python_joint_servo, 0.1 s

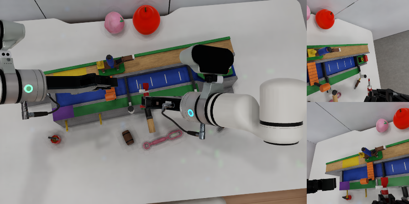R joints 63 79 -135 -113 56 56 95, 346 37 243, 33 55 -77, 7 -83 -56, 11. L joints -43 -52 133 79 -149 -56 6, 373 115 314, 12 -78 -61, -11 -62 77, 20. Camera 165 48 932, 25 -3 -97, -12 -99 0
right.servo_j([1.101, 1.385, -2.351, -1.977, 0.974, 0.977, 1.666])
right.gripper.move(0.011)
left.servo_j([-0.758, -0.901, 2.322, 1.379, -2.601, -0.982, 0.105])
left.gripper.move(0.020)

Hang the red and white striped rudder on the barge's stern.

right.servo_j([1.098, 1.380, -2.335, -1.989, 0.961, 0.962, 1.665])
right.gripper.move(0.000)
left.servo_j([-0.758, -0.903, 2.321, 1.379, -2.602, -0.981, 0.105])
